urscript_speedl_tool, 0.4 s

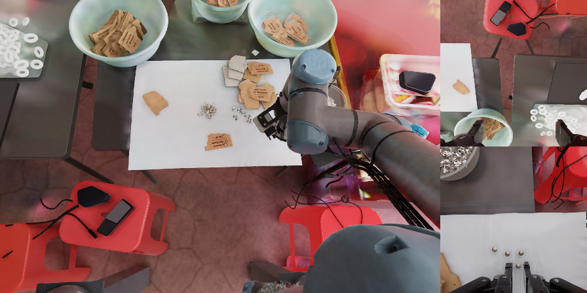R 200 727 306, -1 100 0, -1 0 -100, 16. L -423 350 182, -4 89 45, -100 -1 -6, 87. Camera 768, 4 95 32, 100 -4 0

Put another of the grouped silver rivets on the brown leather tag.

speedl(in_tool([0.000, 0.001, 0.010, 0.00, 0.00, 0.00]), a=5) # right
rq_move(210) # right
speedl(in_tool([0.000, 0.000, 0.000, 0.00, 0.00, 0.00]), a=5) # left
rq_move(1) # left
